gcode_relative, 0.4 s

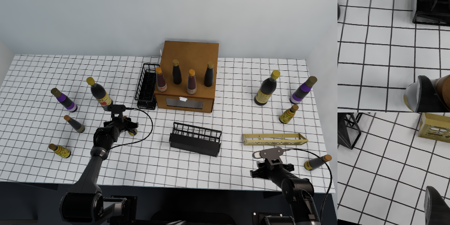R 205 -252 178, 49 14 -86, 26 -97 -1, 24. L 355 319 154, 60 2 -80, 4 -100 0, 24. Camera -6 2 1029, 42 13 -90, 11 -99 -10

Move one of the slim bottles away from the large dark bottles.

T1 G91 G1 X0.0 Y0.0 Z0.0 A0.0 B0.0 C0.0 S24.0
T2 G91 G1 X-1.5 Y-2.8 Z-3.1 A-0.1 B0.0 C-0.5 S0.0
